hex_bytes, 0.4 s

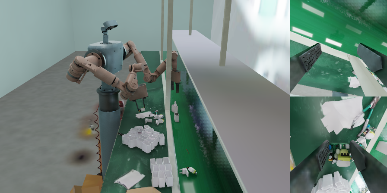R -30 777 1872, 22 98 2, 97 -22 13, 44. L 266 743 2203, 6 100 -2, 37 -4 -93, 82. Camera 873, 0 34 94, 100 0 0

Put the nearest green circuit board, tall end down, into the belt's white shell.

72DAF981547C784BB48A9800800800800800800011
